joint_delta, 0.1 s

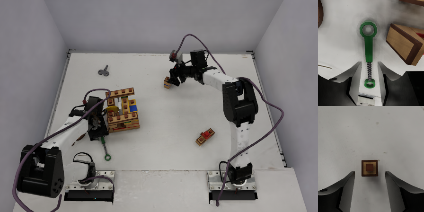R joints 16 126 88 -3 -38 -25, 501 -54 86, 37 78 -51, 90 -44 -1, 53. L joints -9 69 34 -40 -8 -27, 189 282 46, 25 10 -96, 37 -93 0, 30. Camera -167 21 965, 49 -1 -87, 0 -100 1

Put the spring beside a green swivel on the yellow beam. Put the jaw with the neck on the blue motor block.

R508534504545505508501 L508532467579506512499
